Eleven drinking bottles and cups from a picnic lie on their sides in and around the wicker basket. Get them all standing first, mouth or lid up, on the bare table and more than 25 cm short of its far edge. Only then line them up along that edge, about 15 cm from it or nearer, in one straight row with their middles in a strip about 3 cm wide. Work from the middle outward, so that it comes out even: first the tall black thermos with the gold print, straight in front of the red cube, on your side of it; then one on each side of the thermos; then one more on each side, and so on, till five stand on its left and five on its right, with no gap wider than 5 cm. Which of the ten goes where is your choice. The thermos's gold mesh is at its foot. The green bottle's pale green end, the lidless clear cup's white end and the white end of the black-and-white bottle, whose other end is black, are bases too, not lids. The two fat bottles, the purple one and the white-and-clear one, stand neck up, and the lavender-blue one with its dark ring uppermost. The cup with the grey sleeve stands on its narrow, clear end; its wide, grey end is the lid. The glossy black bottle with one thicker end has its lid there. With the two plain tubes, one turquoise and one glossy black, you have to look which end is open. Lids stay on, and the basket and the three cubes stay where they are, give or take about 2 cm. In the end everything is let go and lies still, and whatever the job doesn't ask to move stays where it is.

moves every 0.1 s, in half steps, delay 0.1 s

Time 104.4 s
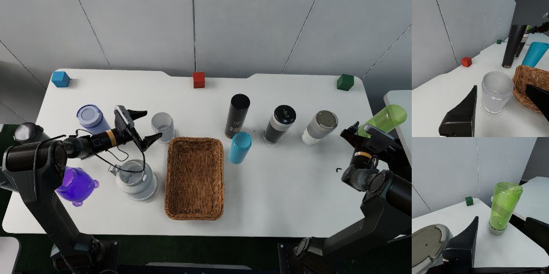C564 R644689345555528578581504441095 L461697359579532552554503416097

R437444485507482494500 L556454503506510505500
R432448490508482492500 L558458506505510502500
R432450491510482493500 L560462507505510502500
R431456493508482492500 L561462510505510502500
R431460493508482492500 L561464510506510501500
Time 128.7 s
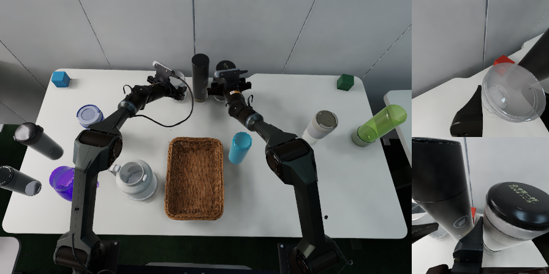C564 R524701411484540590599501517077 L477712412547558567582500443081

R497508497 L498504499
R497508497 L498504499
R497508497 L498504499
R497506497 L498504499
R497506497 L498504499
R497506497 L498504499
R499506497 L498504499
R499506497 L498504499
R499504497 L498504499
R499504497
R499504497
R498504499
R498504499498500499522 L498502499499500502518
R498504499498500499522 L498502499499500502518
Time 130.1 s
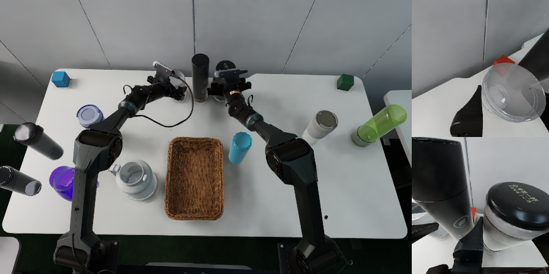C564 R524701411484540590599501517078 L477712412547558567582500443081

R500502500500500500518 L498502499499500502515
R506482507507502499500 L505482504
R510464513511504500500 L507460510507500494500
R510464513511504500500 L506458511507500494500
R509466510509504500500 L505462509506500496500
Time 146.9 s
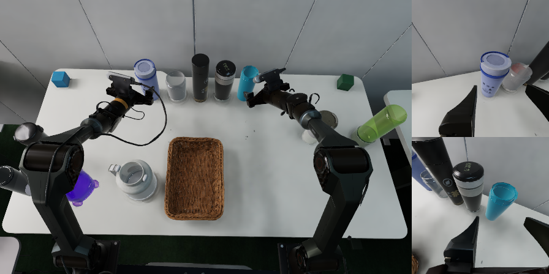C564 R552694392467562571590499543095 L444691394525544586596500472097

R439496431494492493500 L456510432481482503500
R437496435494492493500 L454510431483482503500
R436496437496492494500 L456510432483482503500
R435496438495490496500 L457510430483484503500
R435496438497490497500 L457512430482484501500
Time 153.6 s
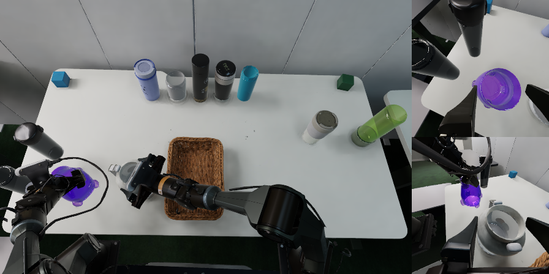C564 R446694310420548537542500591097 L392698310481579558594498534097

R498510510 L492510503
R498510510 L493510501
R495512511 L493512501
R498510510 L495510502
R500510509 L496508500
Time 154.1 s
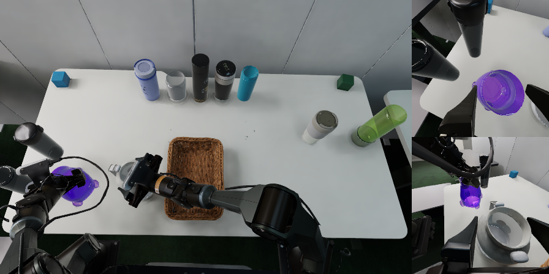C564 R443695311420548537542500591097 L391699311480579558594499534097

R506506507 L495506498
R506504507 L495506498
R508504508 L495506498
R508504508499502497460 L495506498497500503460
R505504504498500499460 L496504498497500501460
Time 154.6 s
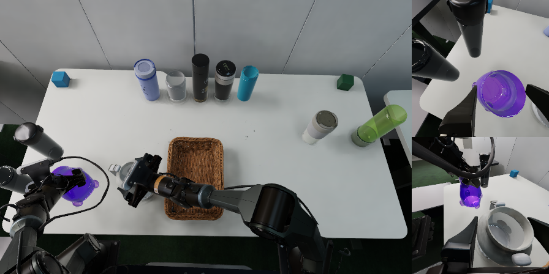C564 R443696312420548536542501591091 L391700311480579558594499534090

R503502503500500500460 L498502499499502502460
R502502501500500500460 L498502499499502502460
R502502501500500500460 L498502499500502500460
R502502501500500500460 L501502498498500499460
hold
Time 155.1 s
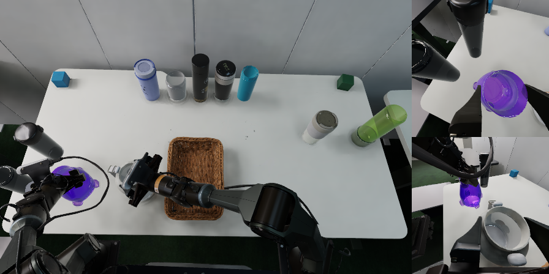C564 R443696312420549536542500591082 L391700311480579558594500533082

hold
hold
hold
hold
R504474502 L501494498
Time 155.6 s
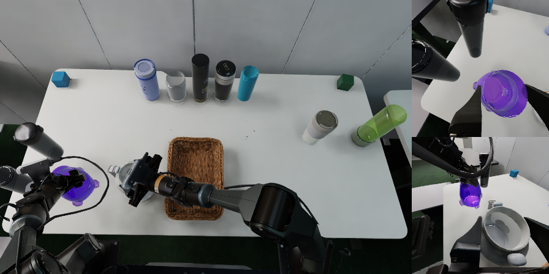C564 R443696312420549536542500591082 L391700311480579557594500533082

R504444502500502500490 L501488498
R511422509499506506490 L501480498
R513398519502510516490 L502474501
R517384530504512521490 L499464506
R523384537505514522490 L500454511505502502490
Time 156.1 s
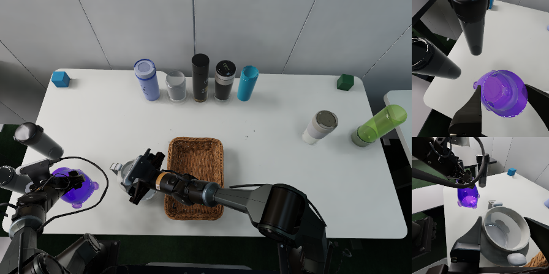C564 R446690313422550537545503589082 L391700309480582554594501533082

R535396540505514518490 L500450529507506503490
R544406539505514513490 L503450543507508503490
R555420540503514508490 L506456555508510501490
R561428540504514506490 L508464561507510499490
R567440541503514503490 L510470561505510498490
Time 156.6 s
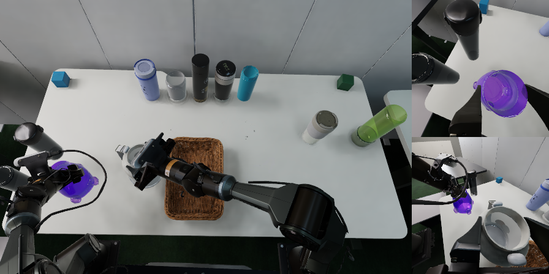C564 R455676321423546545553506584082 L392694314483581555596500529082

R569448542504512502490 L509472563504510500490
R572456541504512500490 L511474564504508500490
R572460541504512500490 L509476563506508501490
R572462539505512498490 L508476565506506501490
R572464539505512498490 L506474566508506501490
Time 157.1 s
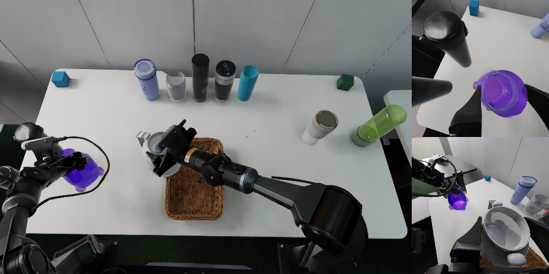C564 R470673329430549551561505579082 L395694324489583555598498522082

R572466539505514498490 L505470568510504502490
R572470539505514498490 L505472568510506502490
R572472539505514498490 L507472569510506502490
R573472537505512498490 L507472569510506502490
R573472537505512498490 L507472569510504502490
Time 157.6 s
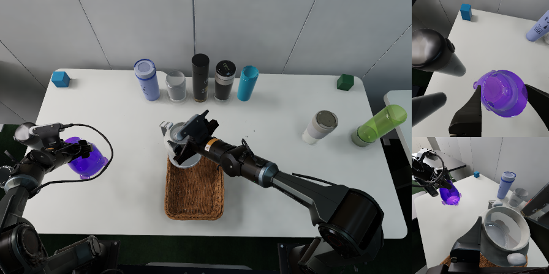C564 R486672337437553557569502573082 L398694334493583555599497517082

R573472537506512496490 L507472569510504502490
R574474540506512496490 L507470569510504502490
R572476539506512496490 L508470569510506502490
R573476537506510496490 L508470569510506502490
R573476537506510496490 L511470568510506502490
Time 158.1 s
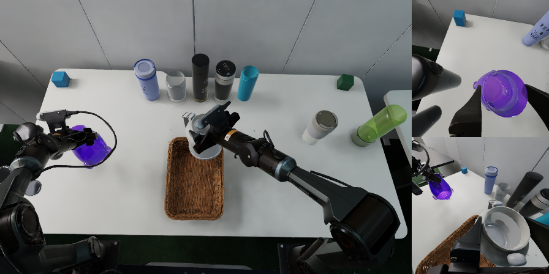C564 R503673345446556563575499566082 L400693345496583555599497513082

R573476537505510498490 L513472565510506502490
R573478537505510498490 L515472564508506501490
R573480537506510496490 L515472564508506501490
R573480537506510496490 L515472566508504501490
R571480536506510496490 L515472564508506501490
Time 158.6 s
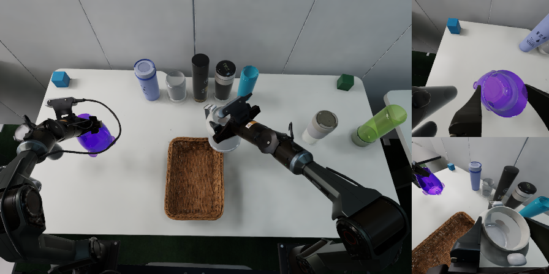C564 R517673352453559566580497560082 L402693355497583556600497509082

R571480536506510496490 L515470564508506501490
R571480538506510496490 L518470563509506500490
R571480538506510496490 L518470563509506500490
R569480542506510496490 L518470563508506501490
R568480544505510498490 L517468565508506501490
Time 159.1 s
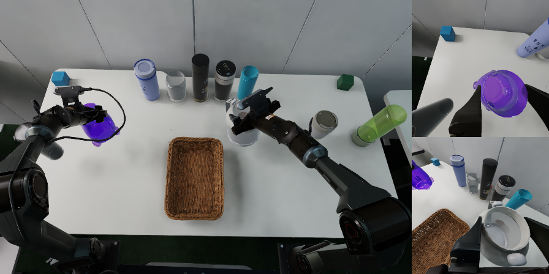C564 R535675360463561570585493552082 L405694367499583556600498504082

R567484545505508498490 L518468563508506501490
R567484545505508498490 L516466562509504500490
R567486547506508496490 L518466563509504500490
R567486547508508497490 L518466563509504500490
R566486549508508497490 L518466563510506502490
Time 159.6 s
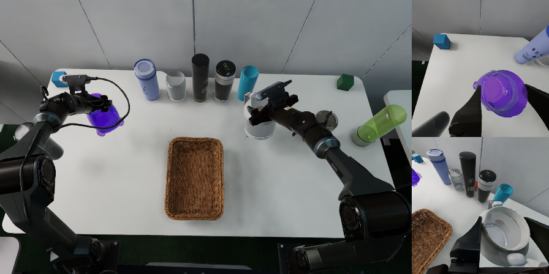C564 R551677367471563572589491545082 L408694378501583556600498501082

R565486551507506499490 L519464561510506502490
R563486554509506500490 L519464561510506502490
R561486556509506500490 L521462562509506500490
R556486562510504502490 L520462564509506500490
R549488566510504502490 L521462562511504500490
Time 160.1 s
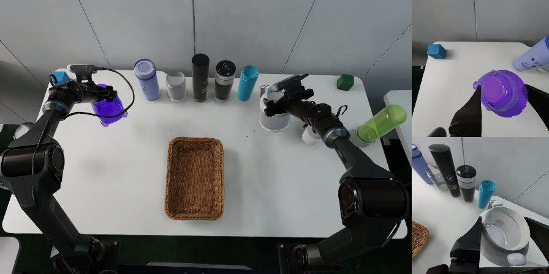C564 R566680377477562575592489538082 L410695388502582557600499497082

R540490573511502505490 L521462562510504502490
R534492576510500507490 L521462562510506502490
R523494580511498509490 L521462560510506502490
R518494582513496510490 L520462559511506500490
R509496583514494513490 L522464558511504500490
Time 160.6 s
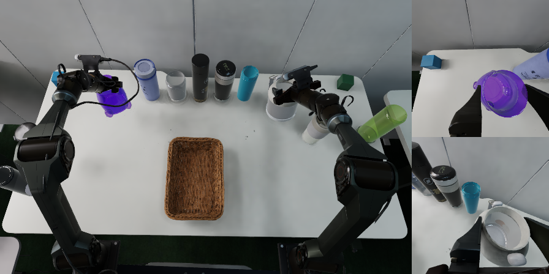C564 R576685391477560577593491534082 L413696399503582557600501494082

R505498583515492515490 L522464558511506500490
R497502575514490517490 L522468554509506500490
R492502567514490517490 L520470548510506498490
R488496552513490515490 L518468539510506498490
R487486534513492510490 L515470526510504498490
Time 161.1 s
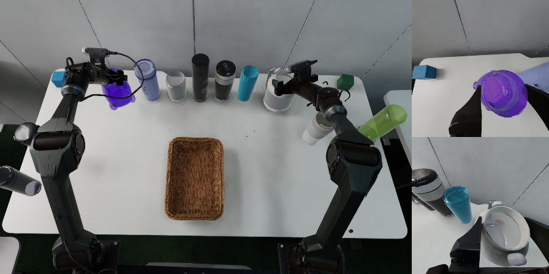C564 R579693405471554579593499536082 L416698408505582557600501491082

R487480520510492507490 L513470519510502498490
R485480513511494505490 L513474515510502498490
R487484510510494502490 L511478514510502498490
R487488510510496502490 L511484514510502498490
R488494508507496503490 L511488514510502498490
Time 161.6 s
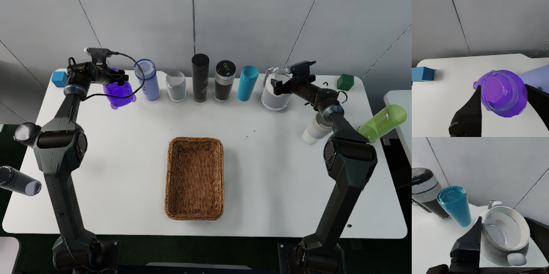C564 R579696408468551580593500537082 L416700410505582557600501490082

R489498506505496502490 L510492511508502497490
R488502503 L511498509507502499490
R488506501 L510502507
R488510501 L511504505
R487510499 L512504503
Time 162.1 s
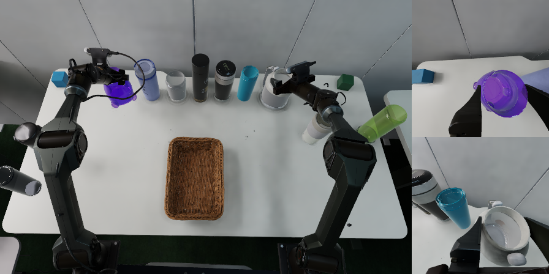C564 R579696409468549581593501537082 L416700411505580560600501490082

R487510499 L511504500
R487510499 L511504500
R487510499 L511504500
R488510497 L511504500
R488510497 L511504500
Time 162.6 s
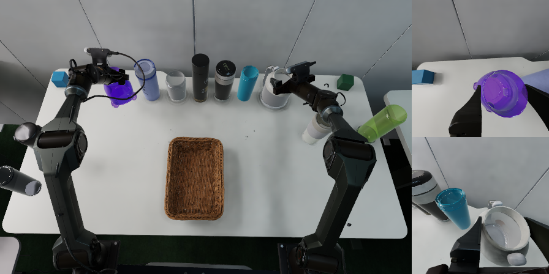C564 R579696409468548581593500537082 L416700411505579561600501491082

R488508497 L511504500
R490508498 L509504500
R492508499 L507504499
R496508498 L507504499
R496508498 L508504497
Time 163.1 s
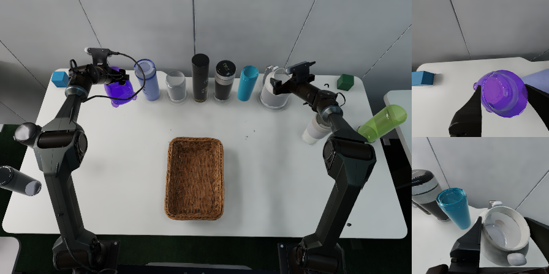C564 R579696409467548581593500538082 L417700412505579562599502490082

R496508498 L505504498
R496508498 L505504498
R496508498 L505504498
R498506499 L505504498
R498506499 L503504497
R498502499500500500517 L501502498498500499516
R500500500500500500517 L500502500500500500516
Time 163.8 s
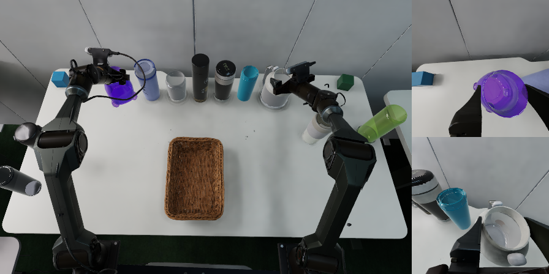C564 R579696409467548581593500538082 L417700412505578562599502489083

R502494490500500500515 L498484486500500500514
R507472485 L491450476
R512466479 L485418469506498501500
R511460474 L483396470511496500500
R515454472 L478392466513494499500
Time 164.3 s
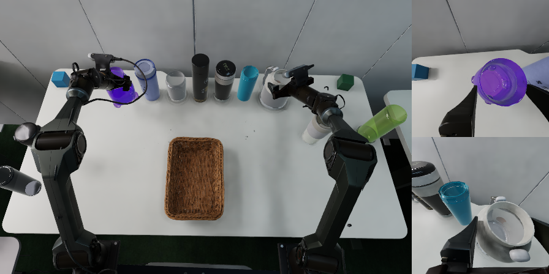C564 R578698406466550580592498540098 L419702406506582557599501488097

R520446470503504503500 L472402464516490498500
R523438469505504504500 L466424459520486496500
R526430466507504503500 L459438460524480495500
R531422461508504501500 L450448456528476495500
R532416457509504500500 L442452452530474496500
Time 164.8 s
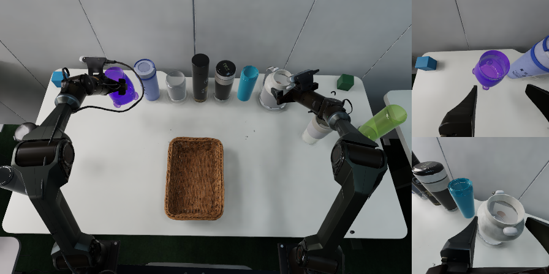C564 R581696398465552578592501540098 L418694394505579560600499492097

R535418450503512497500 L441454450529472498500
R536422444499520493500 L440454449531472499500
R539432436493532490500 L439456446530472500500
R545440434492540488500 L439456444530470500500
R546448431492544488500 L438456444527468503500
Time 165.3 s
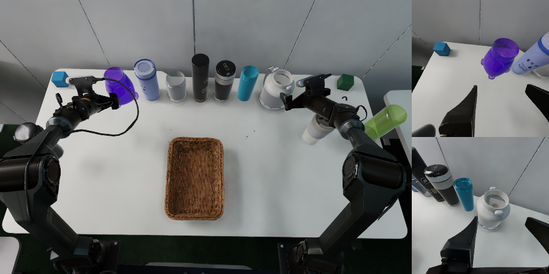C564 R586688385475557578595499531098 L411695380497572569600497508097

R542452431495542487500 L439458444527468503500
R542454431499542488500 L438458444526466505500
R542454431503542488500 L438460442525466507500
R543454434509542489500 L439460440523466508500
R543456434514540489500 L442462439523464508500
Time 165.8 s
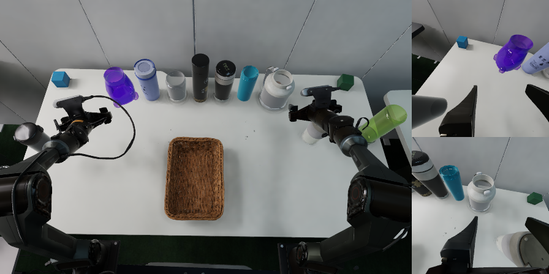C564 R592687369499566576599492508098 L403695365482566573596497527097

R545456434519538491500 L442462439522464510500
R545458434521536492500 L444462438522464510500
R545462434527532494500 L447462437522462510500
R542466435533530495500 L450464436522460510500
R536476444536526498500 L444466438522458510500
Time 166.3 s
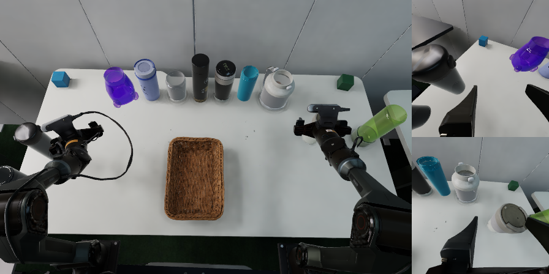C564 R599687353520563575598486486098 L395695349462560571588499548097

R535484450539524502500 L440468438522456510500
R534494469537520506500 L434466451521458512500
R528496482536516507500 L436466463521464512500
R522496495533512508500 L441468476519470511500
R516486503526508505500 L457472488516480509500
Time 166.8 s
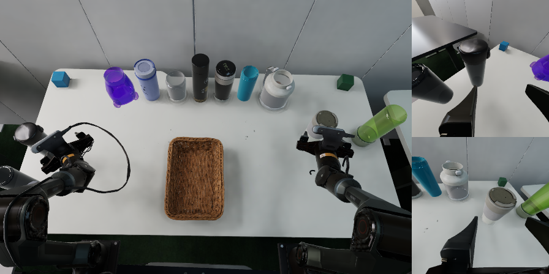C564 R604693343528553580596490473098 L386694337441552562573501568097

R514484508524506506500 L460476491512482508500
R512482512522504505500 L459478493510482507500
R511486509522504505500 L459478495510482507500
R511484509520504504500 L462478496511484505500
R511482509520504504500 L463474499513486506500
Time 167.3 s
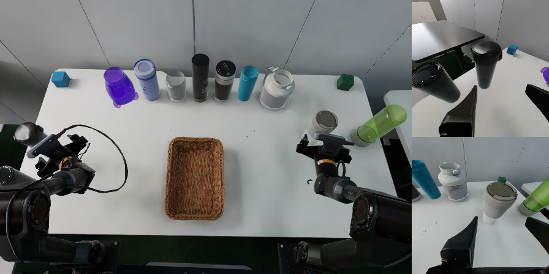C564 R605697342528549583596494471098 L381694334435549558568503574097

R510480511520504504500 L464474502513486506500
R510482511518504504500 L464474502512486508500
R509480510518504504500 L468474503512488508500
R509474509516504503500 L473474506513490506500
R509470510515504500500 L479472508512492503500
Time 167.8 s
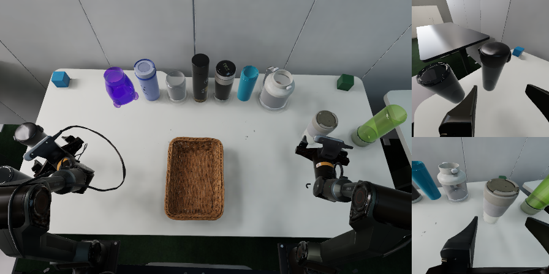C564 R605701342527547584595498470098 L377695332430546554563504578097

R509468510515504500500 L481472509512492503500
R509468510515504500500 L483472510512494503500
R509468510513504499500 L483474510512494503500
R508472508511502500500 L488478508510496502500
R506478505509502500500 L493482506506498501500
